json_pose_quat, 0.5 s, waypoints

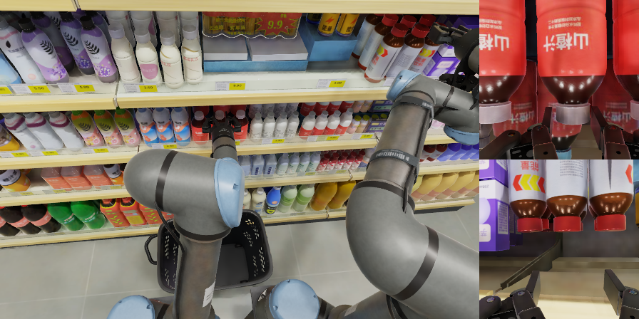R 547 -634 244, 96 -17 -25, 17 99 0, 63. L 639 -58 -155, 97 0 -23, 0 100 0, 39. Camera -80 5 619, 55 -12 -82, -11 -99 7
{"right": {"position": [0.547, -0.634, 0.244], "rotation": [0.612, 0.067, 0.786, -0.053], "gripper": 0.063}, "left": {"position": [0.639, -0.058, -0.155], "rotation": [0.620, 0.002, 0.784, 0.000], "gripper": 0.039}}

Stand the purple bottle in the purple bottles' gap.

{"right": {"rotation": [0.612, 0.068, 0.786, -0.052]}, "left": {"position": [0.601, -0.058, -0.131], "gripper": 0.055}}
